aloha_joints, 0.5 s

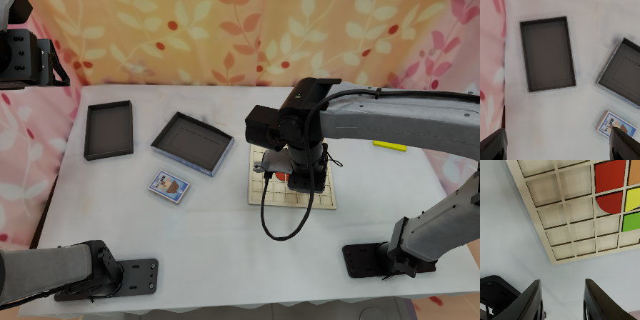R joints 55 98 74 -83 10 -15, 157 -133 100, -3 -34 -94, 95 -30 8, 28. L joints 12 78 98 -84 6 8, 278 350 294, 45 -1 -90, 3 -100 2, 70. Camera -52 59 595, 48 -7 -87, -7 -100 4
[0.204, 1.358, 1.706, -1.464, 0.097, 0.147, 0.71, 0.962, 1.711, 1.285, -1.445, 0.172, -0.258, 0.28]

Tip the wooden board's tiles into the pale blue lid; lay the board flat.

[0.208, 1.349, 1.727, -1.449, 0.129, 0.186, 0.72, 1.050, 1.851, 1.340, -1.455, 0.163, -0.323, 0.27]
